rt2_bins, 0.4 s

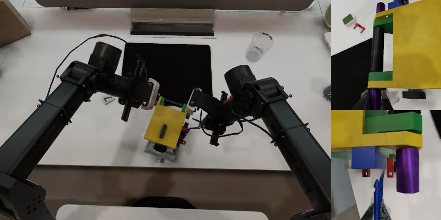R 330 -111 142, -6 49 -87, 93 -29 -23, 8. L 400 38 178, 5 -75 -65, -90 25 -35, 12. Camera 143 -4 756, 35 1 -94, 4 -100 0

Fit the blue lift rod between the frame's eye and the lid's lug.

0 130 129 130 112 133 131 255 128 128 128 128 128 128 255
